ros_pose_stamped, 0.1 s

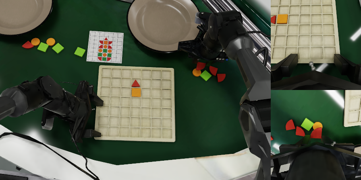R 434 -183 48, 6 -1 -100, 3 100 -1, 24. L 229 89 21, 7 -51 -86, -100 -10 -2, 76. Camera -7 -1 865, 37 0 -93, 12 -99 5
right_pose: {position: {x: 0.4344, y: -0.1831, z: 0.0479}, orientation: {x: 0.016, y: 0.999, z: -0.005, w: 0.031}}
right_gripper: {position: 0.0237}
left_pose: {position: {x: 0.2290, y: 0.0890, z: 0.0209}, orientation: {x: 0.712, y: -0.651, z: 0.204, w: 0.169}}
left_gripper: {position: 0.0762}

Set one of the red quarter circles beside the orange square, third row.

right_pose: {position: {x: 0.4269, y: -0.1666, z: 0.0473}, orientation: {x: -0.017, y: 1.000, z: -0.001, w: 0.014}}
right_gripper: {position: 0.0119}
left_pose: {position: {x: 0.2186, y: 0.0938, z: 0.0063}, orientation: {x: 0.718, y: -0.649, z: 0.176, w: 0.177}}
left_gripper: {position: 0.0764}
